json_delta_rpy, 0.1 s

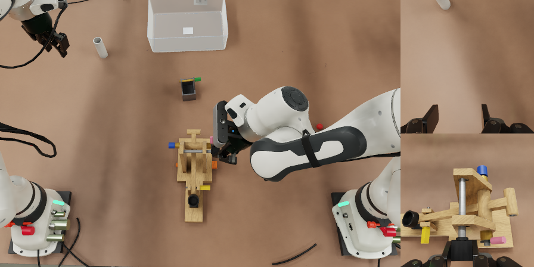R 143 -54 206, 1 49 -87, 100 0 1, 28. L 428 446 331, 0 -1 -100, -41 -91 1, 54. Camera -239 -15 1154, 42 1 -91, 0 -100 -1

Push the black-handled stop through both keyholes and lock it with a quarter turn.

{"right": {"position": {"x": 0.0, "y": 1.8, "z": 0.1}, "rotation": {"roll": -0.1, "pitch": 0.1, "yaw": 0.1}, "grip": 0.00}}
